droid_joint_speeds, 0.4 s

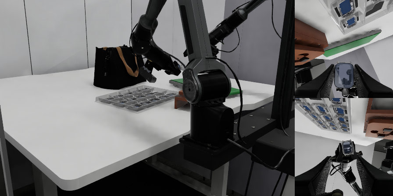R joints 9 103 -59 76 59 42, 339 -73 175, 13 87 -48, -97 2 -23, 49. L joints -15 111 -63 -79 54 -28, 341 29 130, 7 -85 -51, 92 -15 37, 36. Camera -343 810 302, 70 -66 -27, -68 -73 0

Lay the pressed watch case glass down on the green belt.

[0.00, 0.00, 0.00, 0.00, 0.00, 0.00, 0.50, -0.06, 0.05, -0.01, -0.13, -0.08, -0.07, 0.68]
